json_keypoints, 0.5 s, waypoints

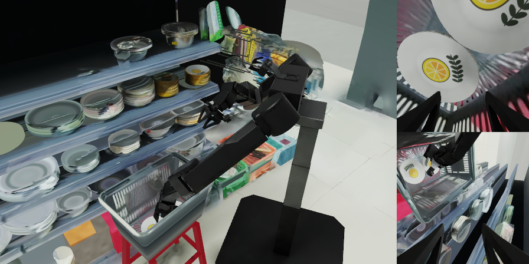R 351 23 1, 47 69 -55, 32 45 84, 50. L 431 309 -406, 12 16 -98, -95 -28 -16, 58. Camera -118 1235 844, 31 -77 -56, -93 -37 0
{"right": {"points": [295.3, -60.0, 67.2, 340.0, 7.5, -28.0, 362.2, 38.9, 30.4]}, "left": {"points": [416.0, 290.5, -288.1, 393.8, 298.3, -412.0, 467.6, 320.3, -399.3]}}

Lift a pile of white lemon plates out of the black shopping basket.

{"right": {"points": [306.9, -46.1, 74.9, 349.1, 16.5, -24.7, 364.5, 55.9, 31.3]}, "left": {"points": [417.1, 288.3, -288.9, 394.2, 296.3, -412.9, 469.2, 318.4, -400.0]}}
